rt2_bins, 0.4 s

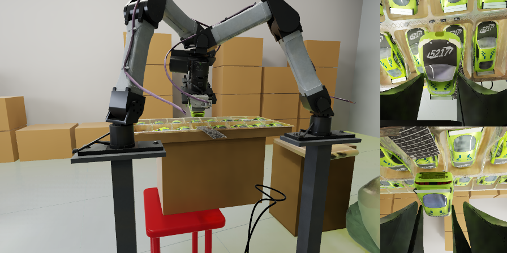R 234 48 100, 44 -4 -90, 13 99 2, 68. L 273 37 108, 34 -4 -94, -10 -99 0, 50. Camera -625 269 181, 96 -22 -18, -23 -97 0

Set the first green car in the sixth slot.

0 129 128 127 128 127 129 57 128 128 128 128 128 128 179
